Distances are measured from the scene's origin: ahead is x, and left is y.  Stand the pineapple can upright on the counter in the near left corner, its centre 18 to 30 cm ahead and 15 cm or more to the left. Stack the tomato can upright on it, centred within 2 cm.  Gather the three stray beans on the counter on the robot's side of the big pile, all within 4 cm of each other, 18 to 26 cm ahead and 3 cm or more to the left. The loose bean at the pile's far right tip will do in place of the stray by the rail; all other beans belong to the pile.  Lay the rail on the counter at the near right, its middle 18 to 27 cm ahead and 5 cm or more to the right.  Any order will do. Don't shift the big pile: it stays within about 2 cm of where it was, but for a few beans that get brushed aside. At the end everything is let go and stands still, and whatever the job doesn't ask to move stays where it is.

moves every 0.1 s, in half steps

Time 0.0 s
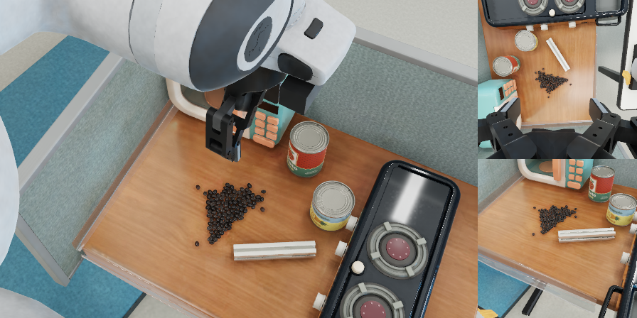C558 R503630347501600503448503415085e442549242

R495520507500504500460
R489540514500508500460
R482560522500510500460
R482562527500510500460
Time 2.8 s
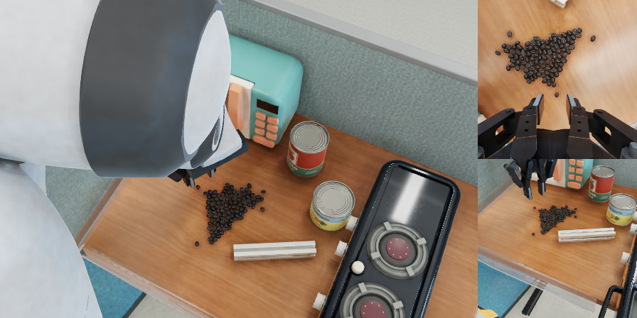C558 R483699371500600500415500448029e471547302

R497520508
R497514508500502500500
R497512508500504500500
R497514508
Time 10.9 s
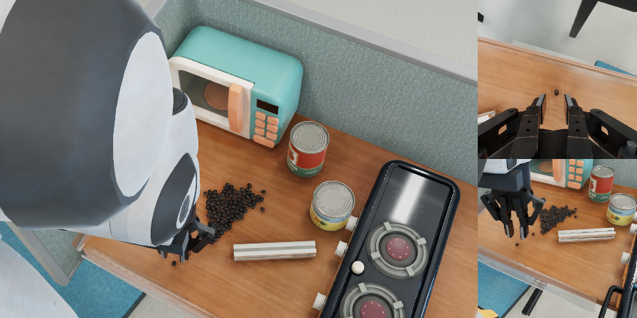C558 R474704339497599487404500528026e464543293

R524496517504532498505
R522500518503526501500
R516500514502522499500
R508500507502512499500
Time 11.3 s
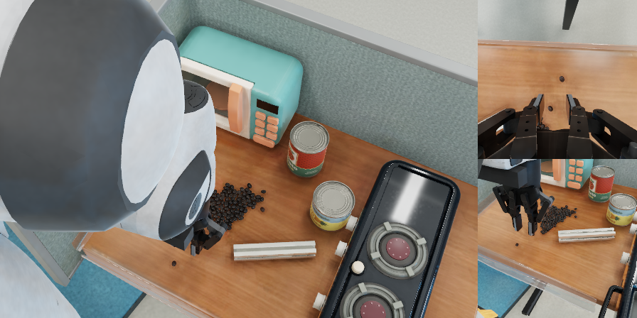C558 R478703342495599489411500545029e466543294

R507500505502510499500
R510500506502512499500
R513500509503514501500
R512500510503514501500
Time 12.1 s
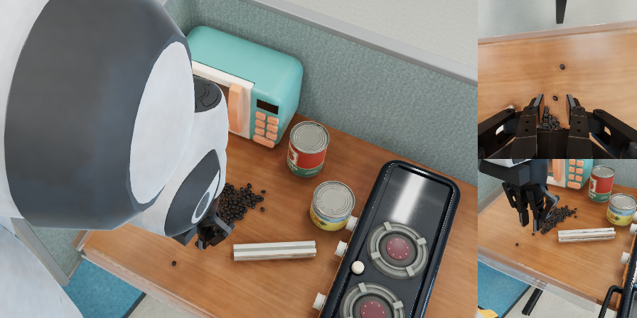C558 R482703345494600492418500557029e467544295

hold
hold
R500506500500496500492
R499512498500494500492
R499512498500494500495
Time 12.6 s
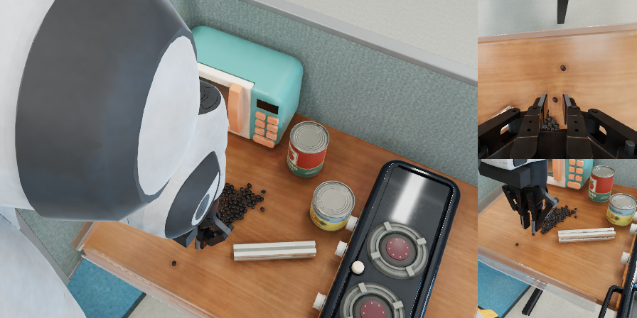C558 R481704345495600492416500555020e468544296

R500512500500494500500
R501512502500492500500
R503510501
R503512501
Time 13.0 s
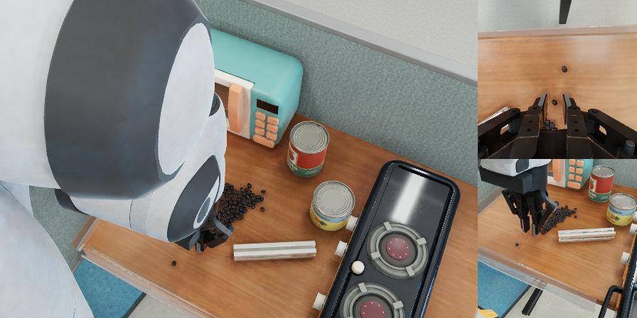C558 R481707344495600492414500552020e469545299

R502512499
R500512500
R501508502
R501504502
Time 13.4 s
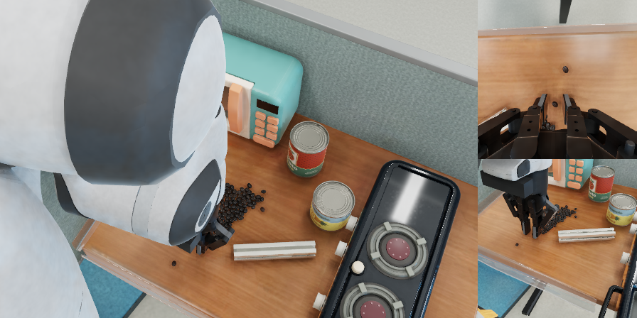C558 R481708344495600492414500552020e470546302

R500504500
R500506500
R501504502
R501504502
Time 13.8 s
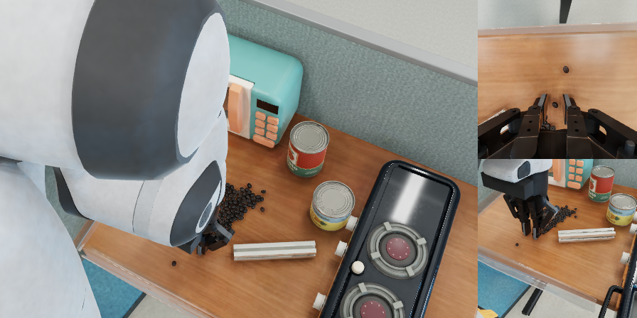C558 R481709344495600492414500552020e471547302

R500504500
R498506501
R498504501
R500500500
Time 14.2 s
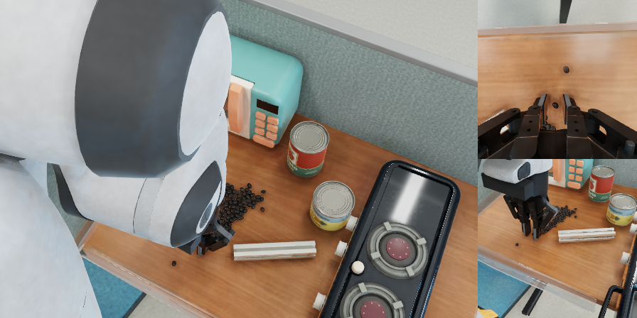C558 R481709344495600492414500552020e471547303

hold
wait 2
R500500500500500500480
R500500500500500500480
R498500501500500500484
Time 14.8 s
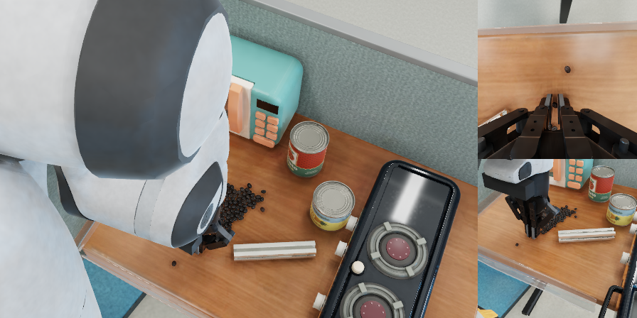C558 R482709344495600492414500552007e471547303

R496500502500500500493
R498500501500500500493
R498500501500500500493
R500492500
R500486500
R500472500
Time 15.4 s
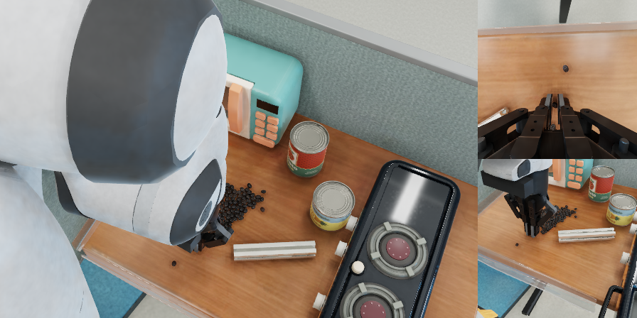C558 R482708345495600492415500552007e470546301

R499464498
R500476496
R500492496
R501504497
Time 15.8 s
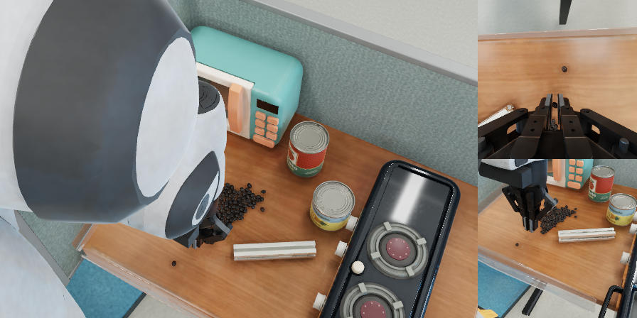C558 R481704344495600492415500552007e467544296

hold
hold
hold
hold
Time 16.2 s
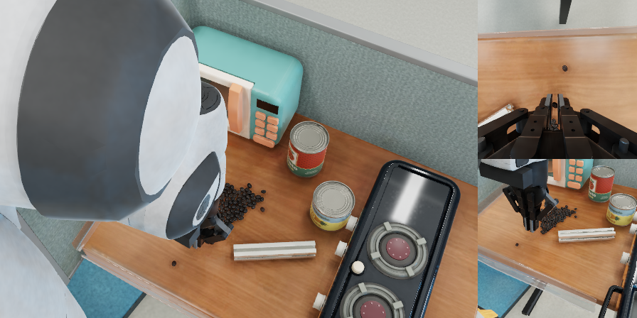C558 R481704344495600492414500552007e467544296

hold
R487500482493494504493
R474500464487486506493
R468498458486484507493
R472496465489488505493
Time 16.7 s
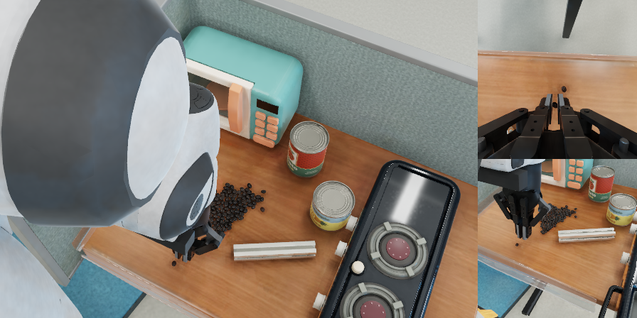C558 R477704338492598483410500544007e466544294

R477498471489490505493
R484500481493492504493
R489506487496496502493
R491510491498498501493
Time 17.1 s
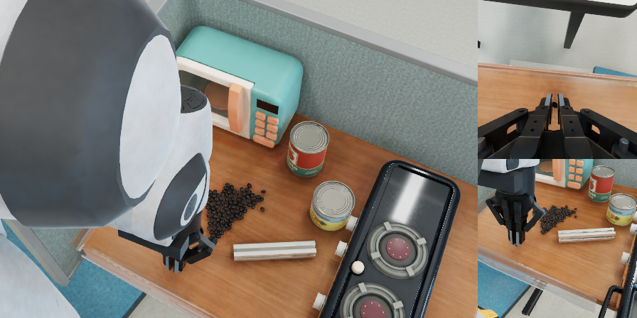C558 R474705334491597478408500540007e465544294

R491514491498498501493
R493514495498498501493
R495512494
R495512494498496501493
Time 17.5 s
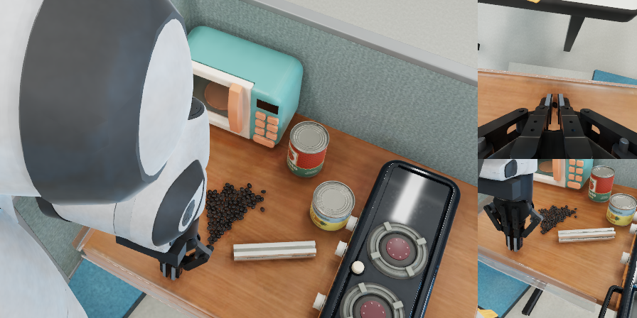C558 R472707332490597476408500538007e466544297

R496510495
R497506499
hold
R499500503500500500514
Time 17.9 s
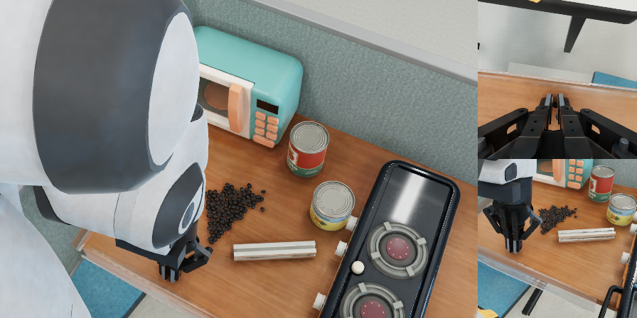C558 R472708332490597476407500537007e467545298

R498500501500500500513
R500502500500500500512
hold
hold
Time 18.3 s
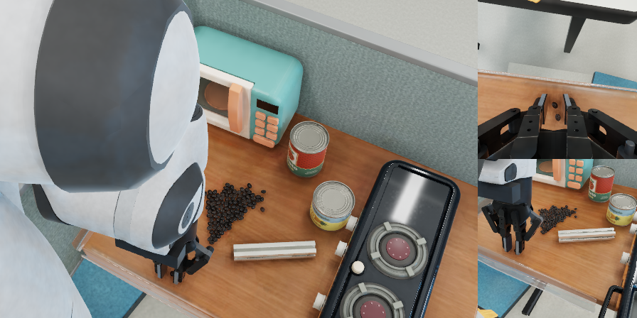C558 R472709332490597476407500537020e467545298

hold
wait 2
R500486500504486503500
R500472500510472506500
R509466500511466508525
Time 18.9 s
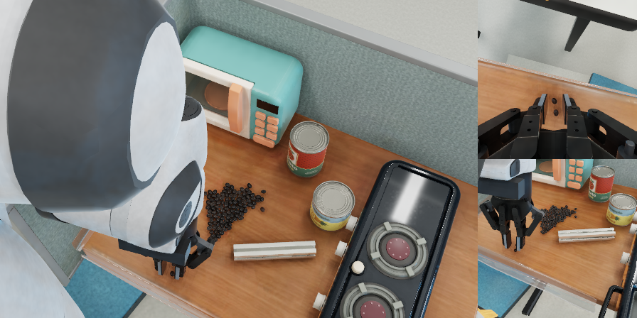C558 R472705332491597479403496524022e465544295

R517470498511466508525
R528484502510468506521
R531488505511468508512
R532490502511466508500
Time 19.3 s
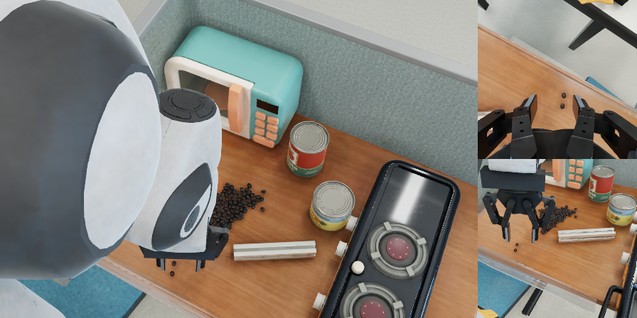C558 R477702333490598483401490498045e464542288

R531488505511466508500
R533488504511466508500
R531490505511468508500
R531492505511468508500
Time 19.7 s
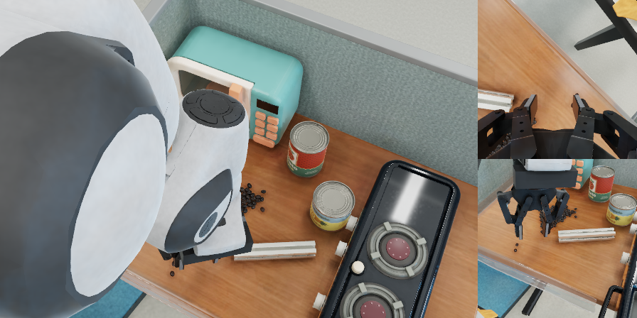C558 R483700334488599488404486475045e465542286

R532492507511466508500
R532492507511466508500
R533492504512468510500
R531494505512468510500
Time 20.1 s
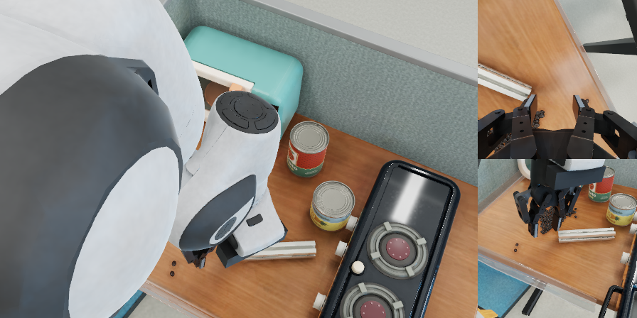C558 R491699336485599493416484448045e467542286

R531496505511466508500
R530498507511466508500
R532500507509466509500
R534500506510466511500
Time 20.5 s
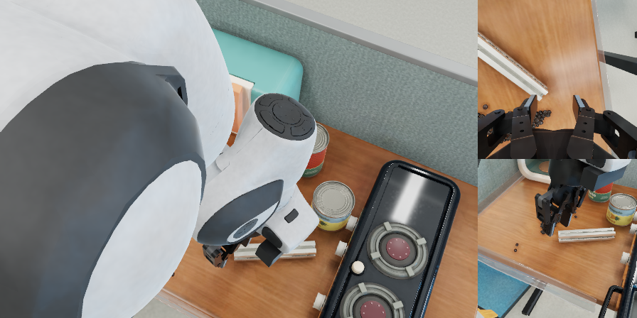C558 R497698337481598496434484427045e470542287

R532500507511468508500
R530500507512468510500
R529502506511466508500
R532502507512466510500
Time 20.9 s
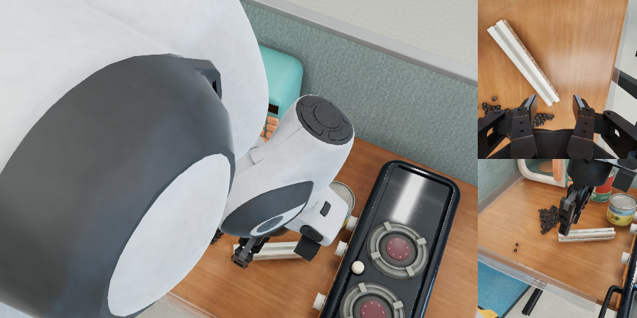C558 R504699338476597498455487412045e473544290

R532504507511466508500
R529504506512468510500
R530504507511468508500
R528504507509470509500
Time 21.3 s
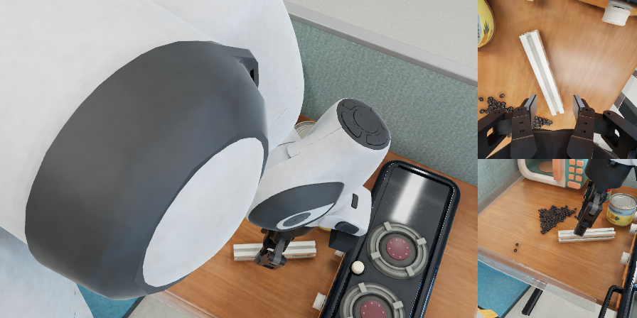C558 R510700339471596499479492403045e477545295

R523504506508474507500
R518504505508478507500
R510502502504490505500
R508500503502492504500
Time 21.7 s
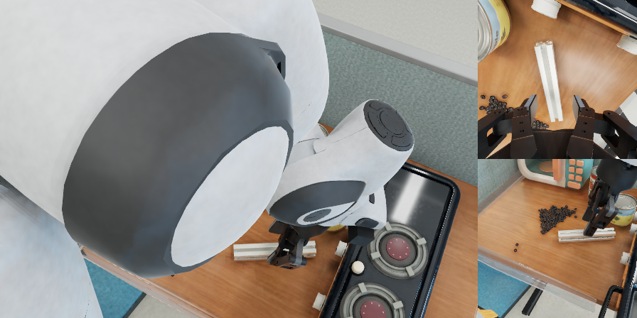C558 R514701340468595499491496400045e480547297

R509502505504486503500
R511502504504484505500
R514504502505486506500
R511502504504488505500
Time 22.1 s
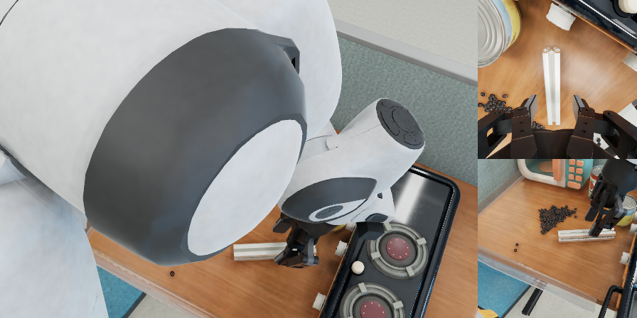C558 R516701340466594498502498400045e482548299

R504500505504494503500
hold
R496498500
hold
hold
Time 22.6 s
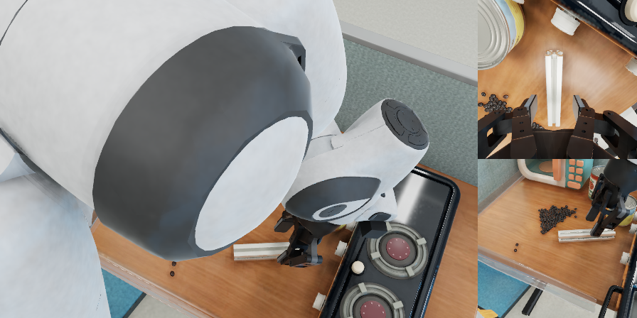C558 R517702341466594498504499400045e482548300

hold
hold
hold
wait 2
R501506502
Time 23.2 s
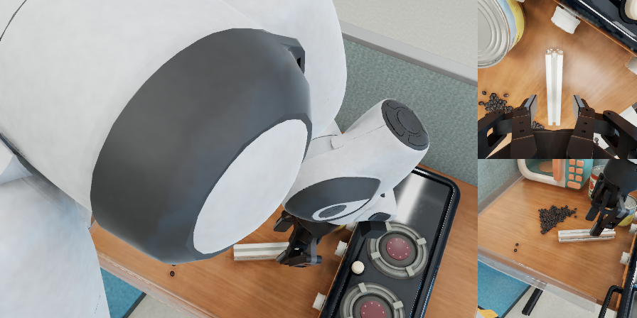C558 R516701341465594498504500400045e482548300

R501512502
R503514501
R505514502499502498500
R504514503
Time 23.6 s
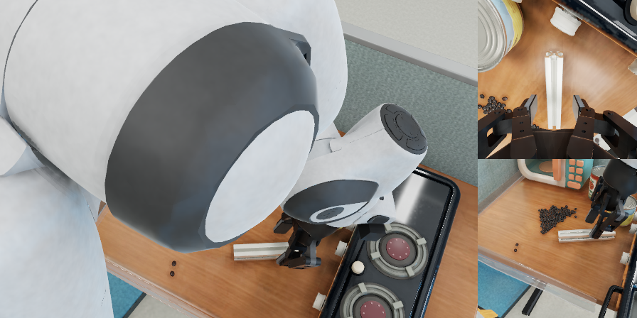C558 R517703341466594499503500400045e483549301

R504512503
R503516501
R504514503
R503512501
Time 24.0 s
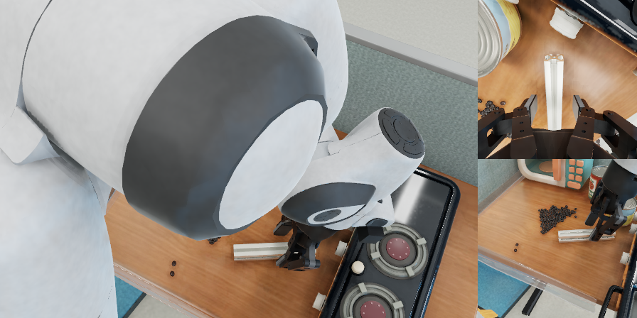C558 R516706341466594498503499400045e484550303

R501514502
R503516501
R503514501
R504508503
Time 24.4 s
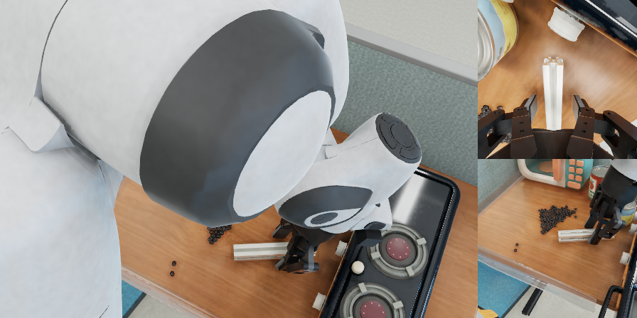C558 R516708341466594498503499400045e485551305

R504500503
hold
hold
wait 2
R500502500500500500460
